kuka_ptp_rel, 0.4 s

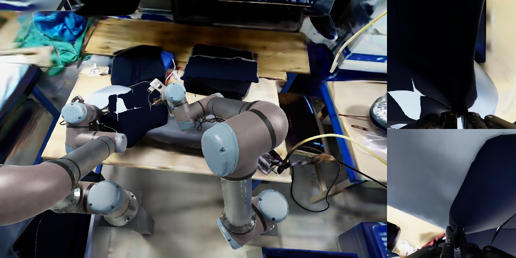R joints 121 -68 111 -168 -90 9, 516 160 138, 50 29 -81, -41 91 7, 10. L joints 88 -102 149 -171 -82 -18, 414 463 139, 56 12 -82, -32 95 -8, 9. Camera -182 -9 1041, 51 1 -86, 5 -100 2

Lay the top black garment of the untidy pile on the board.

R: PTP_REL {A1 0.01, A2 -1.18, A3 -0.51, A4 1.66, A5 -0.11, A6 0.09}
R: GRIP(45.9)
L: PTP_REL {A1 -0.15, A2 -2.42, A3 -1.15, A4 3.73, A5 0.22, A6 -0.10}
L: GRIP(45.9)
